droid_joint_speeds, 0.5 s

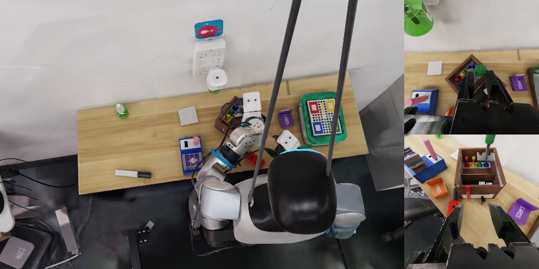R joints 9 -13 17 -15 -14 28 40, 214 -48 84, 47 64 -60, 79 -61 -2, 43. L joints -29 8 -34 -6 -60 40 72, 317 36 146, 73 8 -68, 11 -99 -1, 17. Camera -71 178 1220, 27 0 -96, 0 -100 0

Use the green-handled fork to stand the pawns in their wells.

[0.00, 0.00, 0.00, 0.00, 0.00, 0.00, 0.00, 0.45, 0.40, 1.25, 0.46, -0.19, -0.08, 0.07, -1.50, 1.00]
